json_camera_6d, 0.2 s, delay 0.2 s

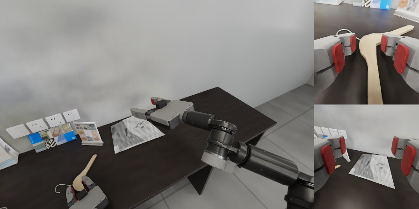R -68 7 742, -62 -14 77, 74 -41 53, 106. L -435 437 818, -65 -6 76, 70 -43 57, 63. Base. Camera 875, 0 -79 -62
{"right": {"position": [-0.068, 0.007, 0.742], "rotation": [-0.246, -0.901, -0.357, 0.743, -0.412, 0.528], "gripper": 0.106}, "left": {"position": [-0.435, 0.437, 0.818], "rotation": [-0.292, -0.903, -0.316, 0.702, -0.427, 0.570], "gripper": 0.063}, "base": [0.000, 0.000, 0.000]}

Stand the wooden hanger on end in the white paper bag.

{"right": {"position": [-0.069, 0.007, 0.742], "rotation": [-0.246, -0.902, -0.356, 0.743, -0.411, 0.529], "gripper": 0.106}, "left": {"position": [-0.436, 0.438, 0.818], "rotation": [-0.288, -0.905, -0.314, 0.704, -0.422, 0.571], "gripper": 0.062}, "base": [0.000, 0.000, 0.000]}
